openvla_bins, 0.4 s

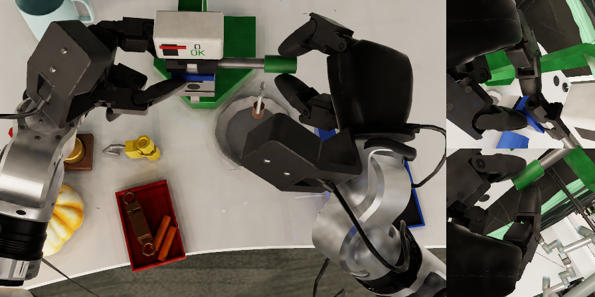R 65 -82 554, -55 -29 78, 8 -95 -30, 16, tips 4 72 129, 2 96 125, -44 44 62. L -46 -79 582, 94 14 30, -3 94 -35, 17, tips 17 -70 128, 17 -90 131, -33 -36 59. Camera 777, 0 -35 -94

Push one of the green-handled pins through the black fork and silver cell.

123 128 128 128 128 128 0 128 128 128 128 128 128 128 128 128 128 128 128 128 128 127 0 128 128 128 128 128 128 128 128 128
